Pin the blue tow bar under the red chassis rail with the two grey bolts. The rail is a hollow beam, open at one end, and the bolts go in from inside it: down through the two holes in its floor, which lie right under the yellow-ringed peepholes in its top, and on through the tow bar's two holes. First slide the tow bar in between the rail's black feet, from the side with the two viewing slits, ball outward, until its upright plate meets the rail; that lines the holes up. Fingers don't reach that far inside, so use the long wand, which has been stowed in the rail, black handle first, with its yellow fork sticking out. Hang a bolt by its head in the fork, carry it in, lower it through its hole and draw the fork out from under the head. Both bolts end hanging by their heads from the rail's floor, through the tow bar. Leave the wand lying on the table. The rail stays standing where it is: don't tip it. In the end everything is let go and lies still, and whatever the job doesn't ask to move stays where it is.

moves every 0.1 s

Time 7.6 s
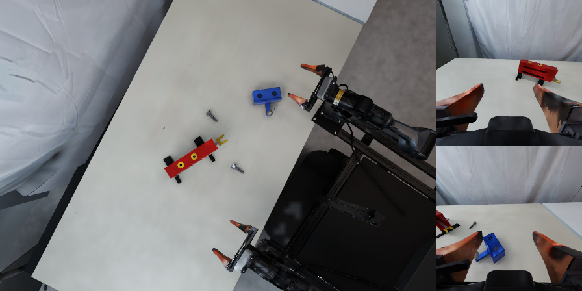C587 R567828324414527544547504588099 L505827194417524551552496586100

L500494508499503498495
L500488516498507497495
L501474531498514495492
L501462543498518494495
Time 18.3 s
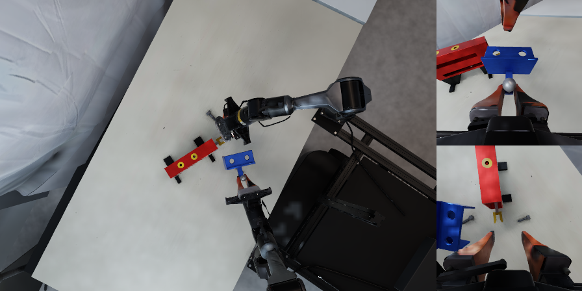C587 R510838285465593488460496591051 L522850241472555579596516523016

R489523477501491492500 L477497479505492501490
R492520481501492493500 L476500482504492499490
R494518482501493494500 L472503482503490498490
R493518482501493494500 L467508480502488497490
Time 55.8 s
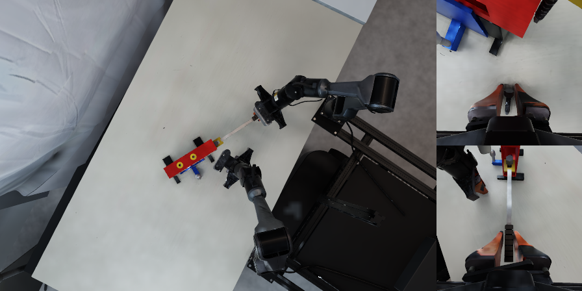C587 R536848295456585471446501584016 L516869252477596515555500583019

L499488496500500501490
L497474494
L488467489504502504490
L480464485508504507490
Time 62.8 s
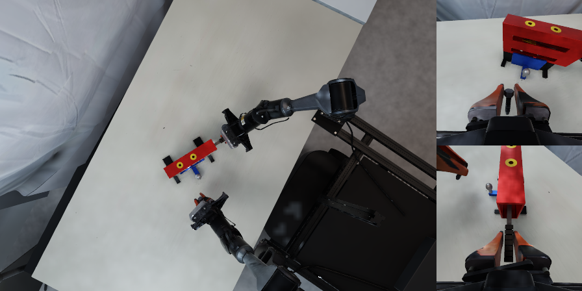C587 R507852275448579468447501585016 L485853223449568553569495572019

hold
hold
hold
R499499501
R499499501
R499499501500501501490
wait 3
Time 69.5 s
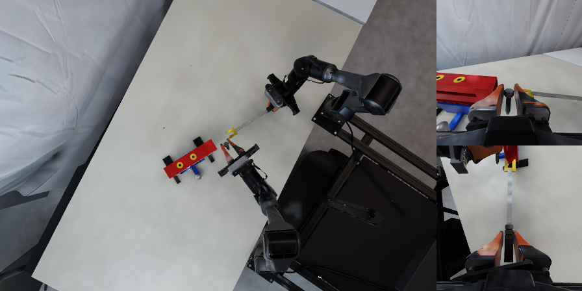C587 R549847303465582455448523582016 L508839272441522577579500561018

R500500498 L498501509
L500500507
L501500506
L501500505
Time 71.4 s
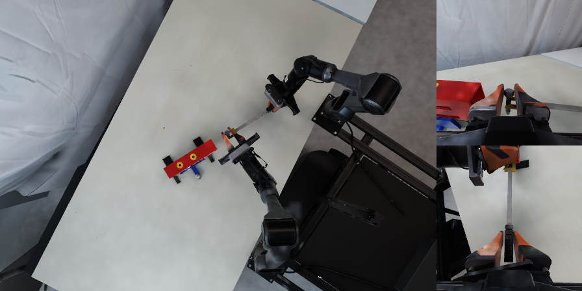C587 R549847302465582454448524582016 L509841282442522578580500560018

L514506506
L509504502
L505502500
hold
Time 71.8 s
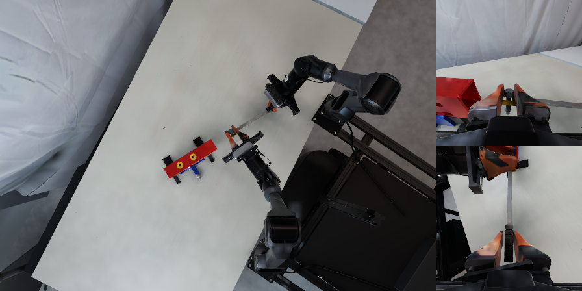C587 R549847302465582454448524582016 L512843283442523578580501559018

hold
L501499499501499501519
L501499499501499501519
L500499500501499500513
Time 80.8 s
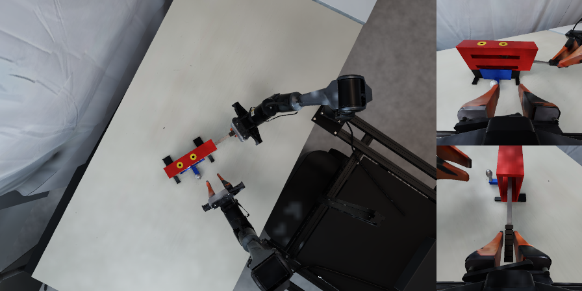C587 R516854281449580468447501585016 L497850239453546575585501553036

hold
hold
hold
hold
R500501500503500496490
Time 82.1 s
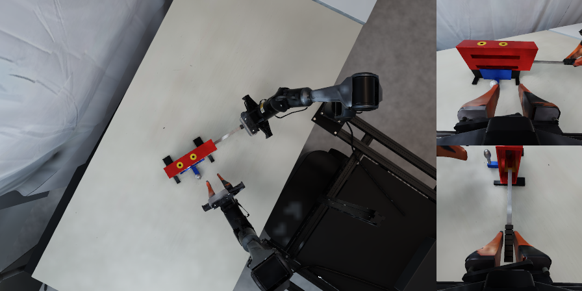C587 R527853289456586474448499585016 L497850239453546575585501553036

R533498524
R531499529
R526500526
R511504529
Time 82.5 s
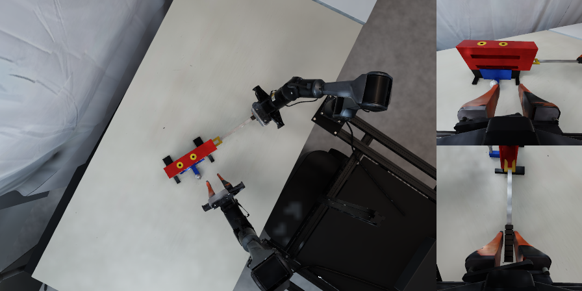C587 R536852297458586472445500583016 L497850239453546575585501553036

R498508534
R491509536500503499490
R485510535
R483511533
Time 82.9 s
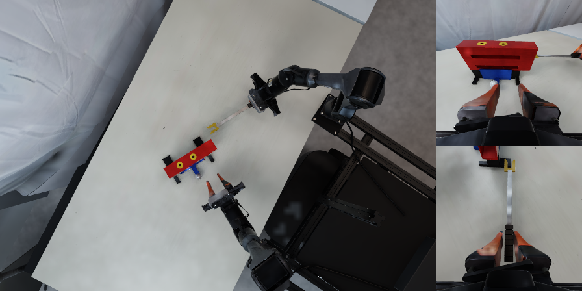C587 R533855307457586475448499585016 L497850239453546575585501553036

R482513534
R488509523
R488509523
R485510526
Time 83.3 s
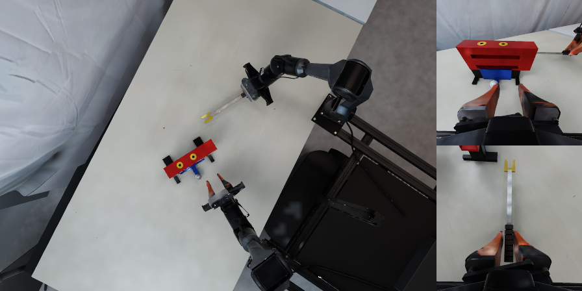C587 R527858317457587475448499585016 L497850239453546575585501553036

R482512532
R488509523
R490512520
R490516520
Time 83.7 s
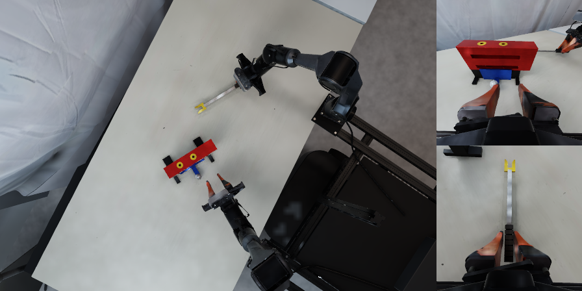C587 R521863328457587475448499585016 L497850239453546575585501553036

R493518515
R498516507
R501509501
R502504501
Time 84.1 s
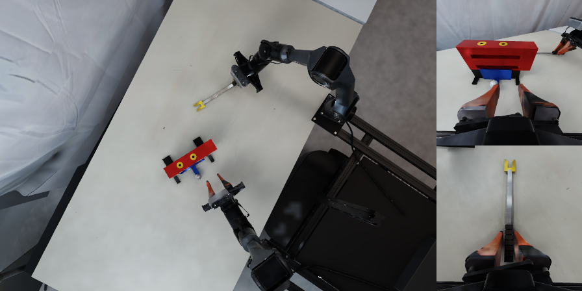C587 R519867330458587473447500585016 L497850239453546575585501553036

R502502501
R502501501
R502501501500501500530
R503501501500501500530
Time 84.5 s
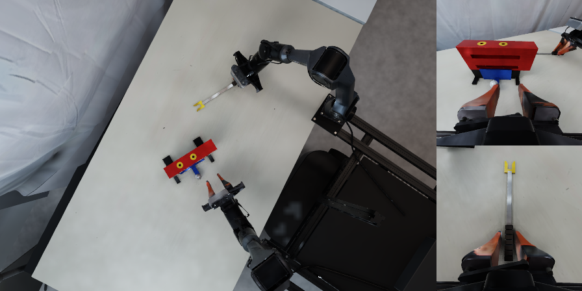C587 R519867330457586473447500585031 L497850239453546575585501553036

R503501501500501500523
R503501500500500500505
R503501499
R502501499
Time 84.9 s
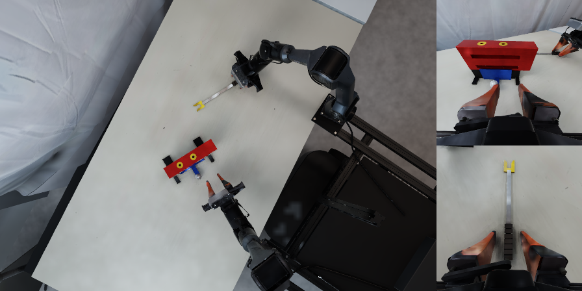C587 R520868331457586474447500585045 L497850239453546575585501553036

hold
R502493500500500500514
R503486502500500500514
R507470504500500500518
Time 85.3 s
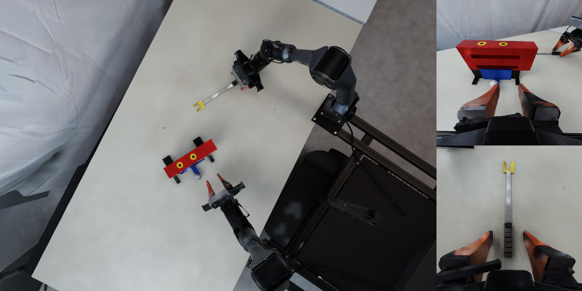C587 R520865331457586474448499585060 L497850239453546575585501553036

R510457504499500499512
R510457504499499499506
R508463504
R504478502
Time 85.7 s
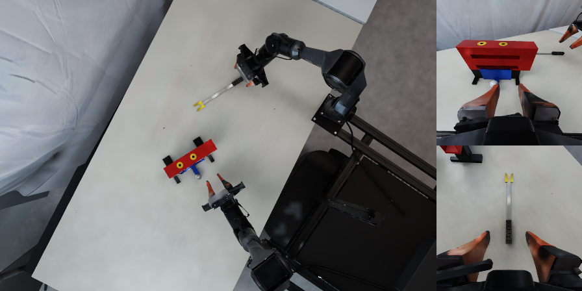C587 R523854333457586473447500585069 L497850239453546575585501553036

R502488501
R500494500
R499495501
R499495501
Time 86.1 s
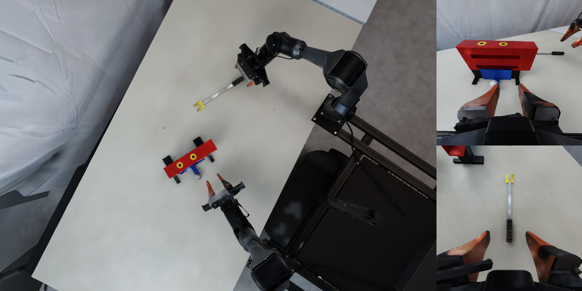C587 R524853332458586473447501585069 L497850239453546575585501553036

R499495501
R499496501
R499497501
hold
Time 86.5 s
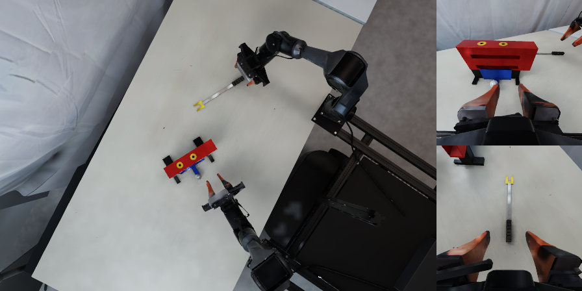C587 R523852333458586473447500585069 L497850239453546575585501553036

hold
hold
hold
hold
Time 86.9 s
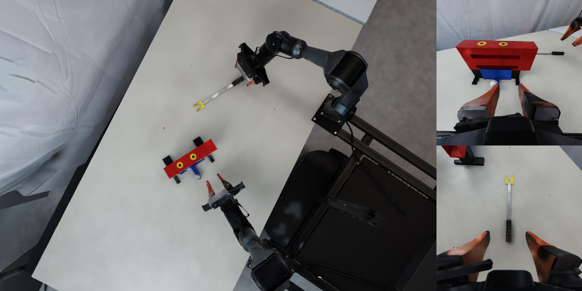C587 R523851333458586473447500585069 L497850239453546575585501553036

hold
hold
hold
hold
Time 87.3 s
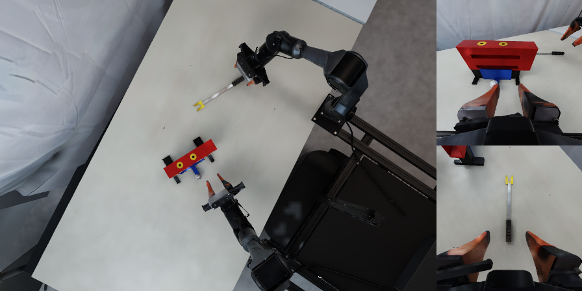C587 R523851333458586473447500585069 L497850239453546575585501553036

hold
hold
hold
hold
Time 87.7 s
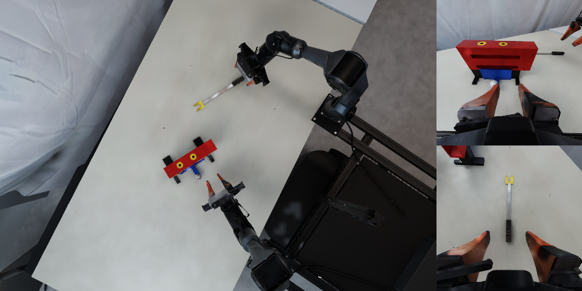C587 R523851333458586473447500585069 L497850239453546575585501553036

done
